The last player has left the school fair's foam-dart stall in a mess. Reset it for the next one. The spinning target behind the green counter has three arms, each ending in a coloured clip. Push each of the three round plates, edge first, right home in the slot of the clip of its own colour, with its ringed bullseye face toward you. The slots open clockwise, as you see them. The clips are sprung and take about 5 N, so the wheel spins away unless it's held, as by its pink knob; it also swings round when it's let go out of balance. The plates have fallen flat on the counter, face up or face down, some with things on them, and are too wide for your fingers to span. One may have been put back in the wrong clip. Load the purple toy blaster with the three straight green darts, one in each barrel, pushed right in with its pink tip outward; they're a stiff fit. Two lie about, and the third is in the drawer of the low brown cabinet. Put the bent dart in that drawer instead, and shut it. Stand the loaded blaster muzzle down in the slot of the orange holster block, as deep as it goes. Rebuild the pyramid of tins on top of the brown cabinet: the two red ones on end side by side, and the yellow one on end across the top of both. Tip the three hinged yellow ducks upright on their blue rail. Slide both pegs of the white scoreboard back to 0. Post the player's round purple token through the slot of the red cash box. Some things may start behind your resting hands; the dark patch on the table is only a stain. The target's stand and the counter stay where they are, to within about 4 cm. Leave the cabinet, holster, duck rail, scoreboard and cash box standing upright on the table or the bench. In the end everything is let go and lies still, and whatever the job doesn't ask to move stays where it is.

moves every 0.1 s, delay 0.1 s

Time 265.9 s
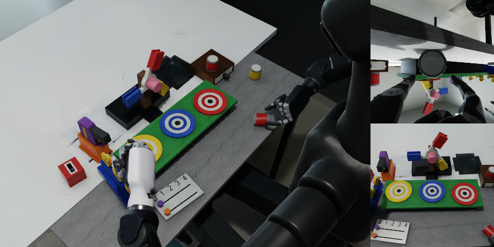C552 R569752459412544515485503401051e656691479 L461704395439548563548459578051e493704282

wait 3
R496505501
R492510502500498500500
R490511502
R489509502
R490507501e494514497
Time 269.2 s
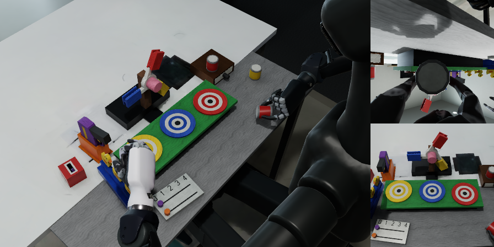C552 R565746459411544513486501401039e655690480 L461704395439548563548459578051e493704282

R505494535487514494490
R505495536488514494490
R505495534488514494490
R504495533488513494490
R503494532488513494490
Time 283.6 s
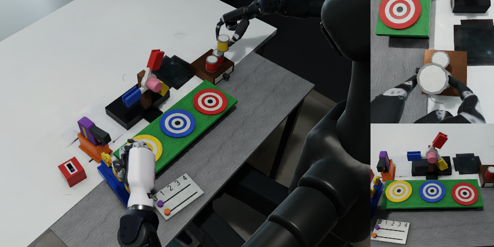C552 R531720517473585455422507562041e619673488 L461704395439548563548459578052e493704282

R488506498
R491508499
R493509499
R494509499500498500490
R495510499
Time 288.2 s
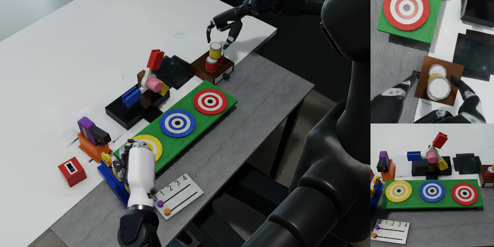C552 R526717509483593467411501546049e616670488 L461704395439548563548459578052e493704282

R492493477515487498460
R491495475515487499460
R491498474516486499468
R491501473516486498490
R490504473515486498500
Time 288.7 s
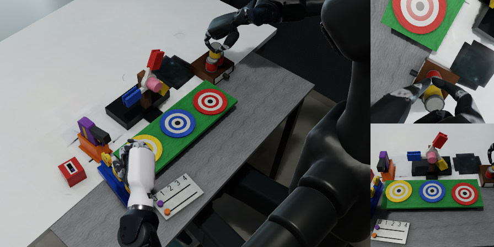C552 R524718496494600493402496522001e615665488 L461704395439548563548459578052e493704282

R489506471515485499500
R488509470515485499500
R489512470514485498500
R488516469514485498500
R488519469514485498500e481513496
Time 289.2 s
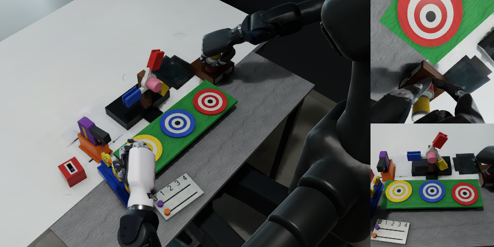C552 R521725484498598518400498497000e610664487 L461704395439548563548459578052e493704282

R491512477508491499500e487513497
R494516480506493499500
R497520485508493498500
R496519484507493498500
R494514483505494499500
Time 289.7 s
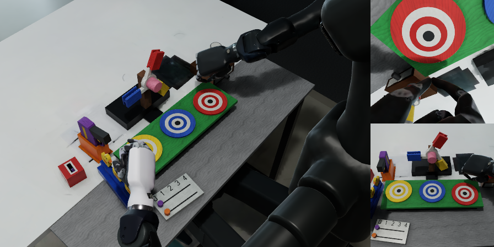C552 R519733476496594534402502481000e604669486 L461704395439548563548459578052e493704282

R496507490503496500500e497515498
R498507493e501518499
R502513496500499499500
R504517497
R502510498
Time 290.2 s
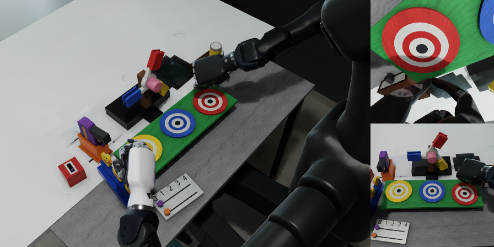C552 R517736472493592538403503476000e601673485 L461704395439548563548459578052e493704282

R500506498501499500500e502515499
R499506499e503518498
R502513497501499499500
R505516497
R502509498
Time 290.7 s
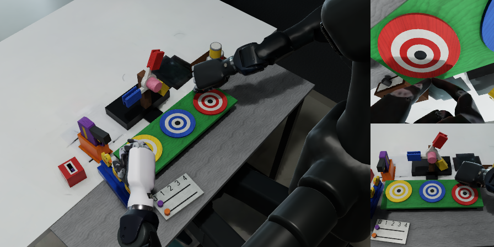C552 R517740471493591540404504474000e602679485 L461704395439548563548459578052e493704282

R500503500e501507499
Re501506499
R501502501
R502502501
hold
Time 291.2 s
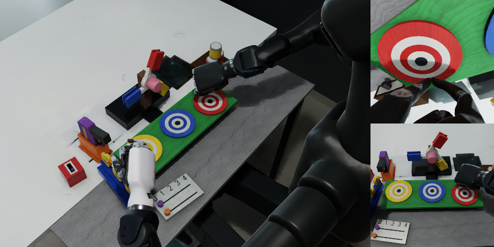C552 R517741470493591540404504474000e602681484 L461704395439548563548459578052e493704282

hold
R501504500
R501509500
R501507499
R501508499e503515497
R500507499e504518497
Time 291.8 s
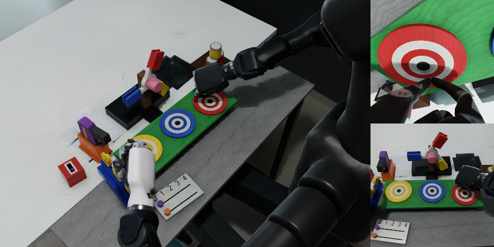C552 R517743471494591541404505474000e602683484 L461704395439548563548459578052e493704282

R503512497
R505515496
R503512497
R502511498e503516496
R503510498e503515496
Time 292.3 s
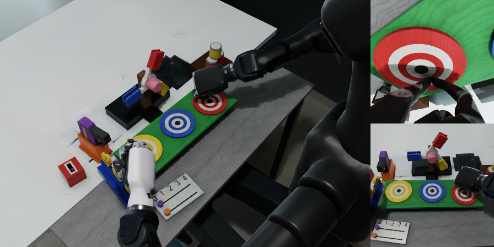C552 R517745471492591541404504474000e603687483 L461704395439548563548459578053e493704282

R505512497
R505510497
R505510497
R505509497
R505509497
R505510497
R505510497
R505509497
R505510497
R505510497499500497500
R505509497
R505509497
R508509494
R512509491
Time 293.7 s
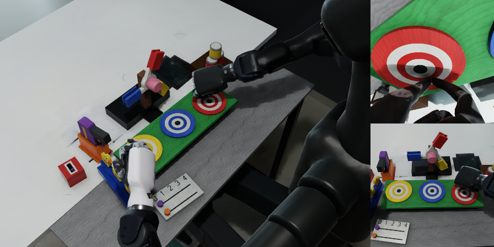C552 R516745471491591541403502475000e604690483 L461704395439548563548459578053e493704282

R515509488
R517509487499499497500e512516498
R517509488499499497500e513519497
R517511487
R516510486498500498500
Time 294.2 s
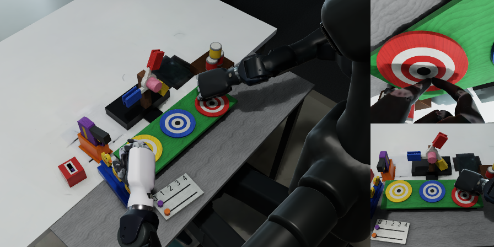C552 R520745468491590542403502475000e607694482 L461704395439548563548459578053e493704282

R517510487498500497500
R514510490499499497500e510516495
R514510492499500496500e510519494
R513511490498500497500
R512510489498499497500
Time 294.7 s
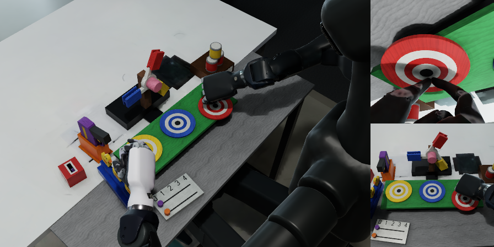C552 R524745465491590542403502475000e611699481 L461704395439548563548459578053e493704282

R513510489498499497500
R513510490498500497500e509517493
R514510490498500497500e510520492
R511511490498500497500
R509510492498499497500
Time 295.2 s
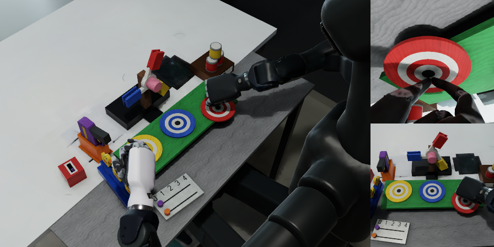C552 R526745463491590542403502475000e613703479 L461704395439548563548459578053e493704282

R507509493498499497500
R506509494498499497500
R507509494499499497500
R506509494499499497500
R506509495499499497500
R506509495498499497500
R506509495498499497500
R506509495498499497500
R506509495498499497500
R506509495498499497500
R506508495498499497500
R506508495499499497500
R506509495499499497500
R506509495498499497500
R505506496498499497500
R504503496499499497500
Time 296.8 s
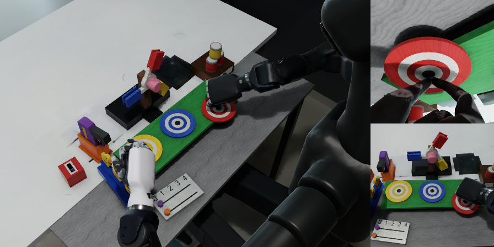C552 R527745462491590542403502475000e614704479 L461704395439548563548459578053e493704282

R503500497499499497500
R502498498499499497500e499505497
R501496499e499506497
R498494500
R501478498496499502500
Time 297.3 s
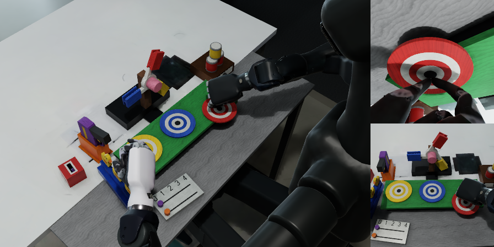C552 R528745461494591541404505474000e614705478 L461704395439548563548459578053e493704282

R504463496492497504500
R508457496489494507500
R510456500487494508500
R515462500485494507500
R516464501485495507500e529489506
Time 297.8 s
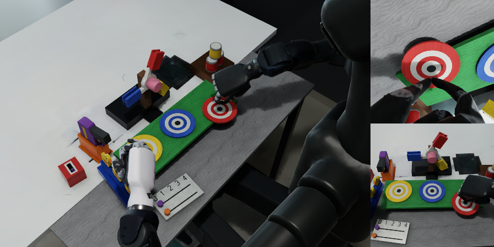C552 R532732454487598518407495464000e620700481 L461704395439548563548459578053e493704282

R517466500485495507535e529490504
R517470498484495507535
R517472499484496506522
R516471500483497506505
R514472500483497506500
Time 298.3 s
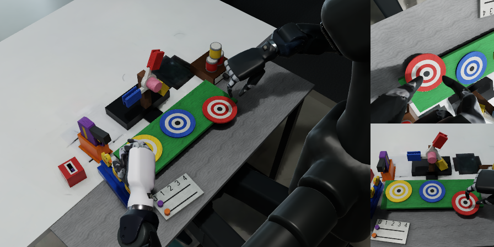C552 R541716449477596485414473458028e631697483 L461704395439548563548459578053e493704282

R513475500483497506500
R512477500482498505500
R512478499482499505500
R510480499482499505500
R510482499481499505500
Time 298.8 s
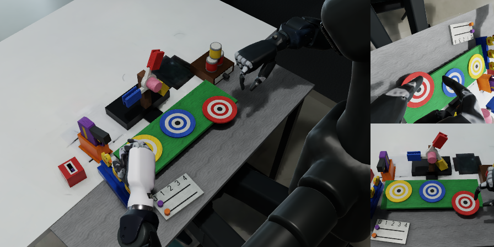C552 R547704446472584453420453464028e638698481 L461704395439548563548459578053e493704282

R509485499481500504500
R507494490477499503500
R507501488477498501500
R506491495478500503500e499532478
R506492496478501503500
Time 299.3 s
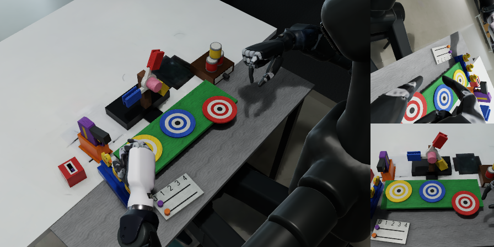C552 R552696445469562428423439480028e639713473 L461704395439548563548459578053e493704282

R505495495478501502500
R505495497478502500500
R504494499478503500500e498531470
R505495500479504500500e496534466
R504496494477502501500
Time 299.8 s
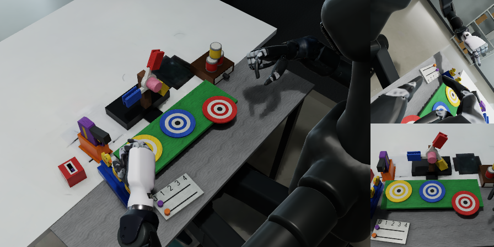C552 R556692445466533412425434505028e641724463 L461704395439548563548459578053e493704282

R504500493478502499500
R504497498479504498500
R504498500479505498500e504522467
R505499500479505497500e503522465
R504500498478504497500
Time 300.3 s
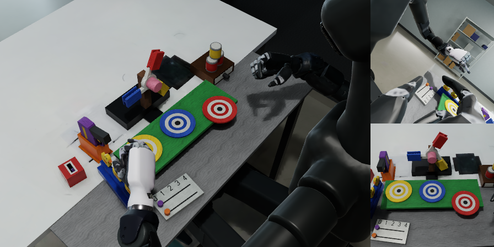C552 R557691444463505407423442527028e642733452 L461704395439548563548459578053e493704282

R503501497479504497500
R503501501480506496500
R503502501480506495500
R504503501480505494500
R504504502480505494500
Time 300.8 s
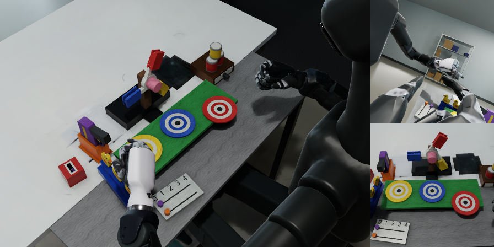C552 R559692444456473414423463551028e647740437 L461704395439548563548459578053e493704282

R503506502481506493500
R502506502481506492500
R502506502482505492500e521495491
R502507503482505492500e523492497
R503509505484505490500
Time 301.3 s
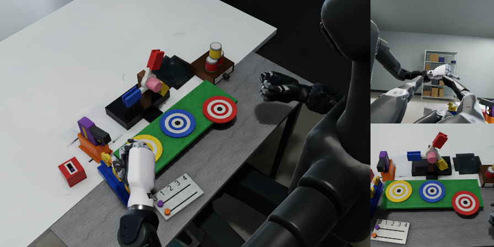C552 R559695444446451431424493564028e653742427 L461704395439548563548459578053e493704282

R504509507485505489500
R502510504485504489500e518491502
R501510504485504489500e518489508
R501511506486504488500
R501511508487504488500
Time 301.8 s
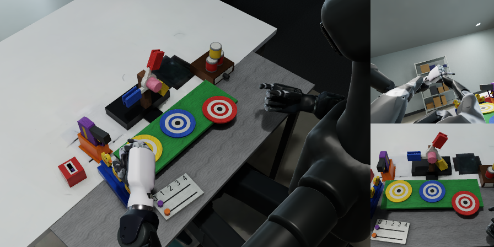C552 R558700445435444449428524566028e661739426 L461704395439548563548459578053e493704282

R498514506486503487500e510490516
R497515506486502487500e509487524
R497515509488502487500
R497513513489502488500
R495515511488501488500e499487531
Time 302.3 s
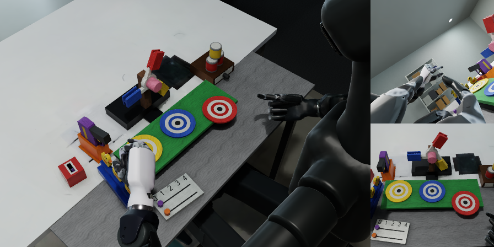C552 R557710449419449471442560555028e665735432 L461704395439548563548459578053e493704282

R494516512489501488500e498484537
R493516515490500487500
R493515518491501487500
R491517517490500487500
R490519516489500487500e487485535
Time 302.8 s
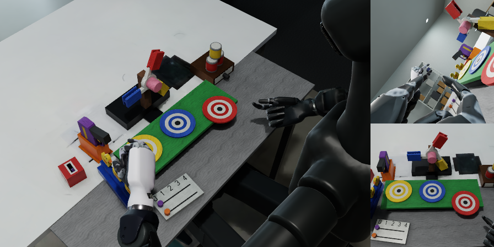C552 R554722453409463483459584536028e663731443 L461704395439548563548459578053e493704282

R489520517489500487500e486483537
R490518521491500487500
R489515523493500489500
R489513519493500491500
R491510515494499492500e487481529
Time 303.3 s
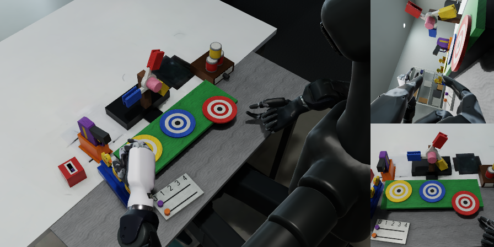C552 R550736458403480489479597513028e657726454 L461704395439548563548459578053e493704282

R493502511498499496500e492479527
R495497517502500497500
R494497517501501497500
R494501512499500497500
R495501509498500497500e493484518
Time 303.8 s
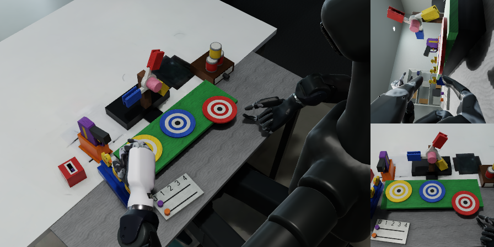C552 R548741460401489490488599504028e654721462 L461704395439548563548459578053e493704282

R495501508499500498500e493481520
R495496514501500499500
R494494517501501499500
R495496511500500498500
R496495507e495489511
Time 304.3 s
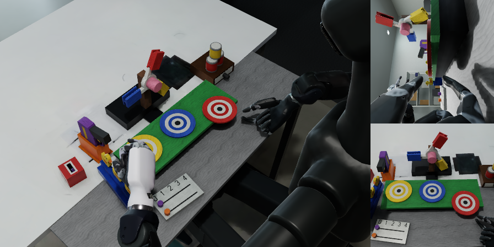C552 R547746461401494491494600498028e651717467 L461704395439548563548459578053e493704282

R497494506e497490509
R497492508503500501500
R497491509503500502500
R497492506
R498496504
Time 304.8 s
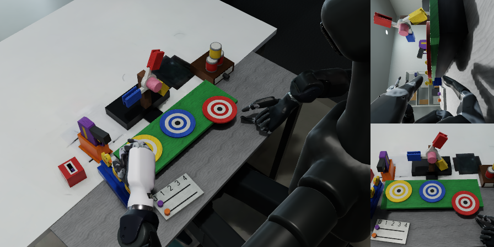C552 R547746462401495490495600498028e650715468 L461704395439548563548459578053e493704282

R499497502
R500498501
hold
hold
hold
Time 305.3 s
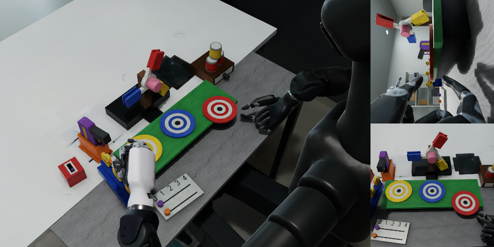C552 R547745463401495490495600499028e650714469 L461704395439548563548459578053e493704282

hold
R496500501
R492499501
R488498501
R487498500e486495508
R485499500e484494509
R483496502
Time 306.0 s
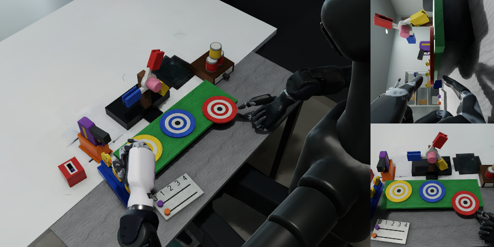C552 R544745463401495489496600499028e647714470 L461704395439548563548459578053e493704282

R481493505
R482496499
R488498498499500500468
R494499498499500500468e493498503
R498500498499500500491
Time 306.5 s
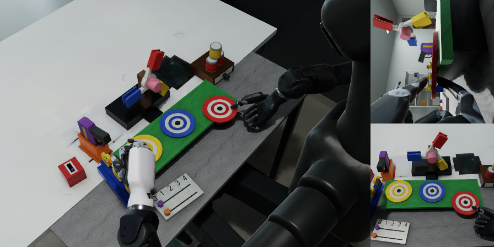C552 R538743465401494489494600500012e641713472 L461704395439548563548459578053e493704282

hold
hold
hold
R500486500
R500472500
R500455499
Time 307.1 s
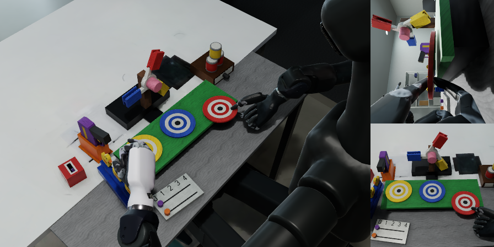C552 R537742464401495490495600498004e640712474 L461704395439548563548459578053e493704282

R499446501
R499462501e496475515
R499482502503499501500e498484509
R499494503
R500498501
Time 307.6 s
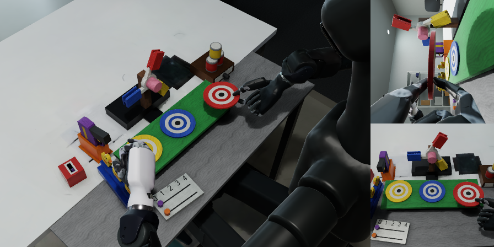C552 R537726464401495490495600499004e639704479 L461704395439548563548459578053e493704283

hold
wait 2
R497494503504497502500 L505504514
R494489506509494503500 L509507528
R492485510512493503500 L514506536
R491483511512493503500e495475512 L515504539
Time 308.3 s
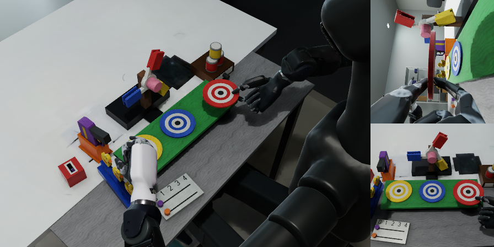C552 R536724465401494484493600505004e638701480 L462707400438549561547460579053e493708287

R491482511512493504500e495472512 L515503539
R491479514513494505500 L514504539
R490477516514494505500 L514504539
R491483513513493504500 L513505539
R491484511512493504500e495478507 L513505538
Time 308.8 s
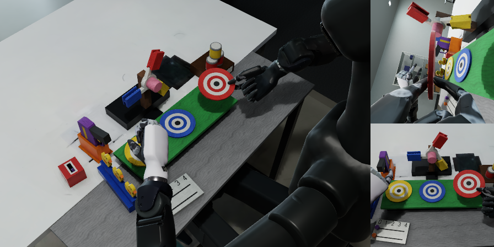C552 R532717469404493471486596523004e636693484 L468710417438548562547460578053e491718303

R491487511512493503500e494478507 L513505539
R490482513513493504500 L514505539
R489480514513493505500 L514505539
R491487511512493503500 L514505539
R491489511512493503500 L513506539
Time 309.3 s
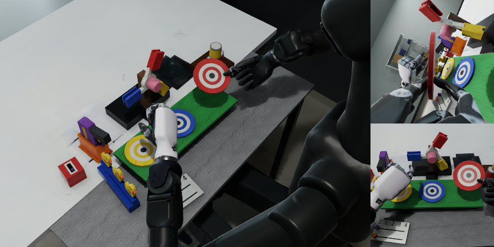C552 R528711473409496458478589539004e634685486 L474714433438548562547459578053e491725320

R491490510511493503500e494483504 L514506538e510512539
R491491509511493503500e493480504 L514505538e511511539
R491487511513493504500 L514506539
R489484513513493505500 L513505539
R489489513514492504500 L510505537
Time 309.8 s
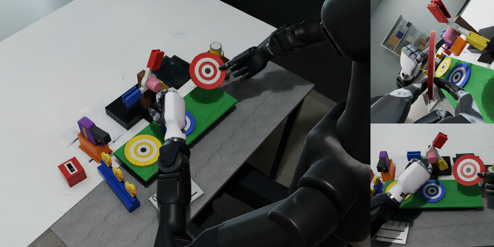C552 R524708476415501447468579552004e631679488 L479718450439548562547459578053e495730336

R488491513515490504500e489479503 L506503536
R487492512516489504500e487477503 L499500527
R485484515518489506500 L496498518
R482479517518490508500 L493496512
R485491513517490505500 L492497510
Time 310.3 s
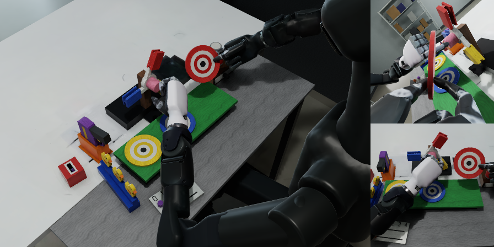C552 R520704482425512435452559565004e627673489 L479720462439549562547459578053e497729348

R486498511516489504500e482483501 L492496510
R486499510516489504500e480481500 L492496510
R482489513517489506500 L495496507
R479483513517489508500 L498497504
R483497511517489505500 L501497502
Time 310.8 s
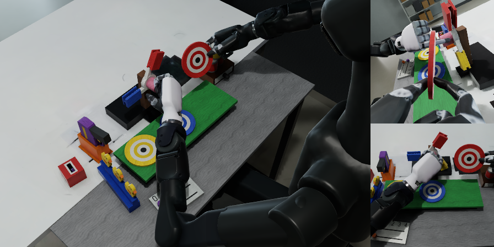C552 R515704487437527427437536568004e620668489 L476720465438549562547460579053e496727351

R485506510516490504500 L501497502
R484508510516490504500 L501497502501500500460
R484509510516489504500e475505496 L501497502501500500460
R486507506511492503500 L500498501500500500477
R486502503506496502500 L500499500500500500480
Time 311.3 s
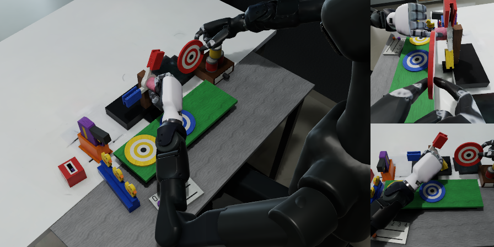C552 R510706493448544427423513563004e611669488 L476720466439548563548460578036e496727351

R488500501504497502500 L500499501500500500480
R489502502504496501500 L500499501500500500480
R490503503504496501500
R490503503504497501500
R488501501
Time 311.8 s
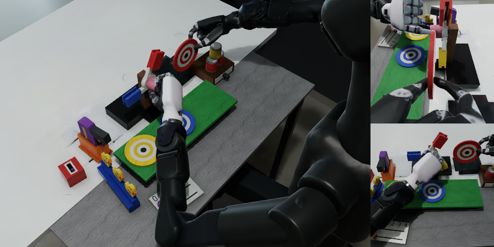C552 R506706495450548428420506559004e605671486 L476720466439548563548460578036e496727351

R487500500
R486498499
R487498499
R490499498
R492499496
